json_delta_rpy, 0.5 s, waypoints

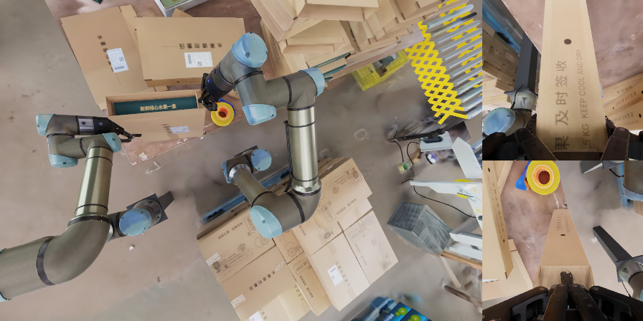R 304 -133 494, 10 33 -94, -96 28 0, 0. L 386 138 227, -25 -83 -50, 96 -29 0, 74. Camera 73 -7 1197, -3 -22 -97, -43 -88 21

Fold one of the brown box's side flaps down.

{"right": {"position": {"x": 17.7, "y": 58.6, "z": -5.0}, "rotation": {"roll": -0.1, "pitch": 0.3, "yaw": 0.0}}, "left": {"position": {"x": 0.0, "y": 0.0, "z": 0.1}, "grip": 0.38}}
